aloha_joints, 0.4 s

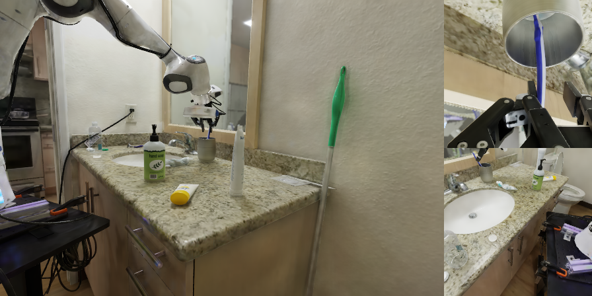R joints -48 29 17 -101 40 149 -79, 668 -358 147, 59 15 -79, -21 98 2, 36. Camera -282 -843 221, 91 39 -15, 40 -92 4
[-0.834, 0.505, 0.301, -1.764, 0.702, 2.603, -1.379, 0.40]

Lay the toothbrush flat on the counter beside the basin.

[-0.818, 0.557, 0.296, -1.703, 0.695, 2.610, -1.348, 0.28]
